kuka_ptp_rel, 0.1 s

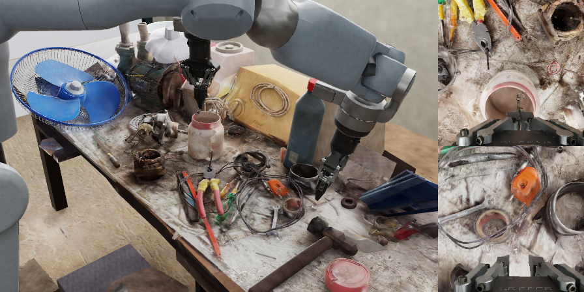R joints -149 -50 75 41 38 31 -65, 561 -416 46, -7 23 -97, 95 32 0, 22. L joints -42 -88 88 -67 -21 0 69, 516 -67 132, 0 0 -100, -50 87 0, 3. Camera -109 -893 627, 55 66 -51, 77 -64 0

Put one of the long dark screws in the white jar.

R: GRIP(21.9)
L: PTP_REL {A1 0.24, A2 -0.31, A3 -0.20, A4 0.63, A5 0.16, A6 -0.06, A7 0.21}
L: GRIP(0.0)
